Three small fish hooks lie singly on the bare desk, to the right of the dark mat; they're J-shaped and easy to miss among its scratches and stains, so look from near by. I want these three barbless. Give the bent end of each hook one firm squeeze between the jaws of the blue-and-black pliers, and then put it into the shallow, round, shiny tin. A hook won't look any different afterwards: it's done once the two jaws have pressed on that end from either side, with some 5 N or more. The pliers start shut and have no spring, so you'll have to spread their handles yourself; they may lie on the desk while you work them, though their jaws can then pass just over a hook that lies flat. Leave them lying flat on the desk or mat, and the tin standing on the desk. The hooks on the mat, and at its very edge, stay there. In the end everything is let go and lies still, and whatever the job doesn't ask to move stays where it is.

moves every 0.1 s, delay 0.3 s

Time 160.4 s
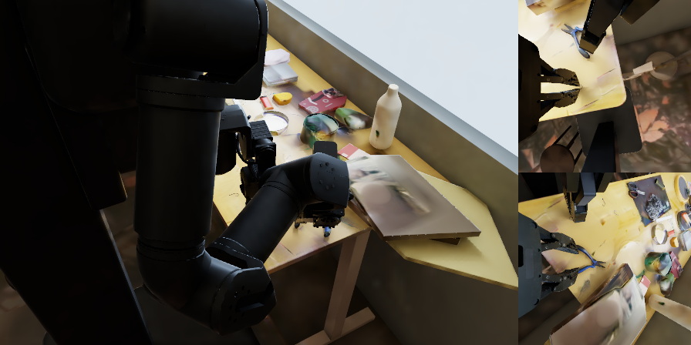C543 R538692410503587550600500493037e484613319 L505696412500600500403500475007e448620459

L500500500500500500494
hold
L500499500
L499499500
L500500500
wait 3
L500494501
L500488501
L500487505499506497494
L500489510499513494494
R500500503500512500517 L500490516499518491494
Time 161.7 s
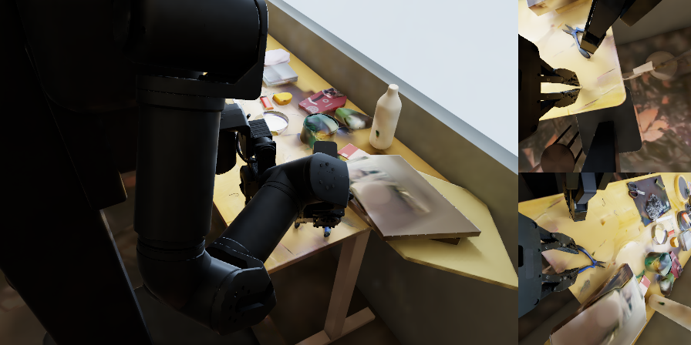C543 R538692410503587550600500493037e483613319 L505694412500600500403500475007e448620461

R500500507500523499517 L502489518499522489494e477491542
R495501514502515501531 L506491519500523488494
R496504514502504502524 L510493518501523488494
R502509511500501500534e512503505 L515495516502523488494
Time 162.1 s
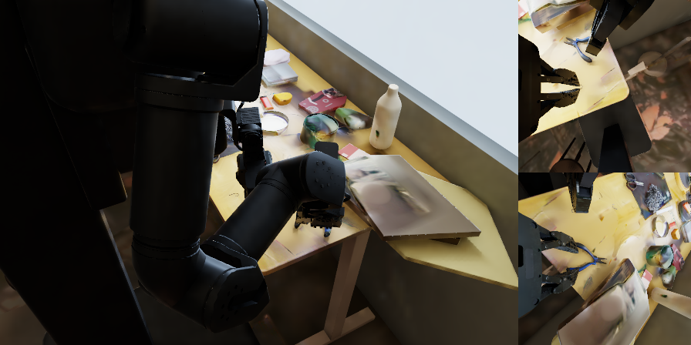C543 R540692410510587548598498481045e481614321 L506689416510599497401510496007e445618471

R502511514500500500525e514503505 L518498515503523487494
R502509508500499500516 L519499515505523487494
R502505504500500500507 L518500515506522487494
R500505502 L520499513506522486494
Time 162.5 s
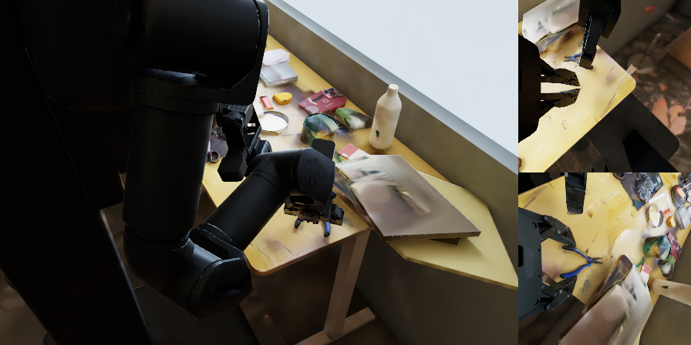C543 R538695415514587548596500473079e477616326 L511687421527596492409528530007e440611487

R500506502e508500497 L519501515508521486494
R500506502e509499495 L520501516509521486494
R502506499 L519501515509520486494
R501506500 L520500516511519486494e500490510
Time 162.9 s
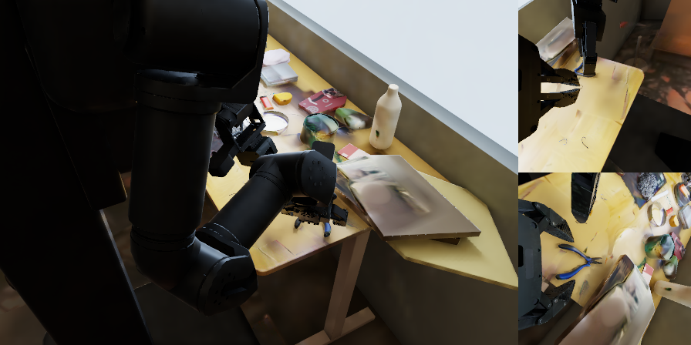C543 R539697417513587548596500473091e479616327 L519686425543590487431541559007e440604498

R499505500 L518501514512519486494e500492508
R500504501 L519501514511518485494
R500503501e507499496 L519502515512518485494
R500502501e508499495 L518504513514517486494
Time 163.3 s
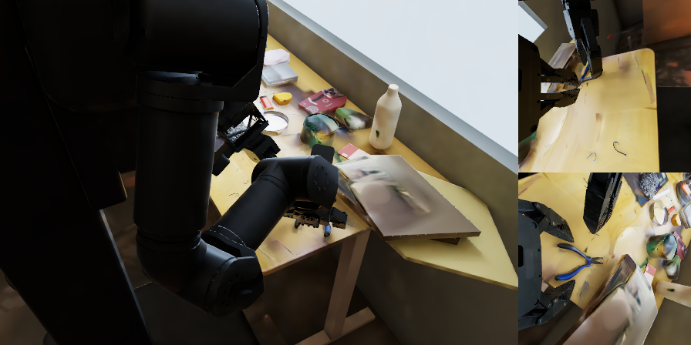C543 R539700416513587548596500473091e481616326 L527686430557581484462543582007e442599503

L519505511514516485494
L520506506514516485494
L519508506515515485494
L517507503512512487494
